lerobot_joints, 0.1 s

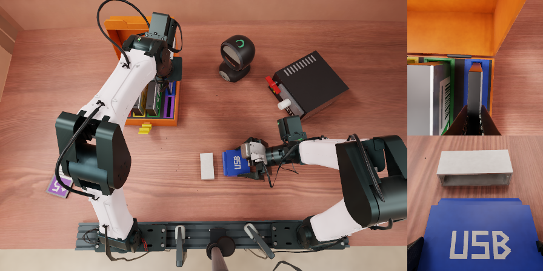R joints 9 102 31 -9 -57 -77, 216 -76 25, -3 84 -54, 100 3 -2, 82. L joints -15 119 101 -51 -6 -11, 473 144 129, 37 1 -93, -4 -100 -2, 9. Camera 58 28 787, 31 1 -95, -1 -100 -2
{"right_j1.pos": 9.5, "right_j2.pos": 102.5, "right_j3.pos": 31.2, "right_j4.pos": -8.8, "right_j5.pos": -56.6, "right_j6.pos": -77.2, "right_grip.pos": 90, "left_j1.pos": -15.2, "left_j2.pos": 119.3, "left_j3.pos": 100.8, "left_j4.pos": -51.0, "left_j5.pos": -6.2, "left_j6.pos": -10.9, "left_grip.pos": 10}

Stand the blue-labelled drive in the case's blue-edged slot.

{"right_j1.pos": 9.5, "right_j2.pos": 102.5, "right_j3.pos": 31.2, "right_j4.pos": -8.8, "right_j5.pos": -56.6, "right_j6.pos": -77.2, "right_grip.pos": 45, "left_j1.pos": -14.3, "left_j2.pos": 120.6, "left_j3.pos": 102.6, "left_j4.pos": -51.6, "left_j5.pos": -4.3, "left_j6.pos": -10.7, "left_grip.pos": 0}
